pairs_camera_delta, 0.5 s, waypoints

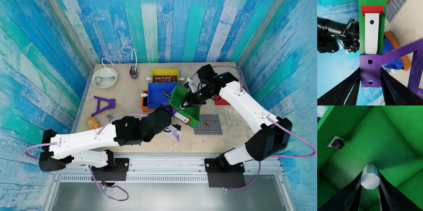R 132 1 734, -57 42 71, 77 -1 63, 26. L 41 21 639, 47 -42 78, -45 65 61, 40. Camera 852, -2 -49 -87

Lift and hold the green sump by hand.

R: position x=+2 y=+1 z=+1 rotation rx=+0.1 ry=+0.2 rz=-0.2 grip=-26 | L: position x=-1 y=+1 z=+2 rotation rx=+0.2 ry=-1.0 rz=-0.4 grip=-40
